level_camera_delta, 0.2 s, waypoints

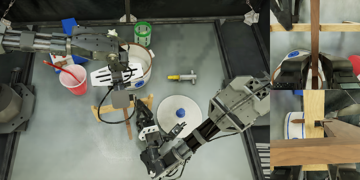R 12 673 278, -21 0 98, 2 -100 0, 34. L -52 637 326, 3 100 0, -98 3 -21, 12. Camera 778, 0 90 44, 100 0 0

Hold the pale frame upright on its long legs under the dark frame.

R500499497499499501466 L497518500500500503488
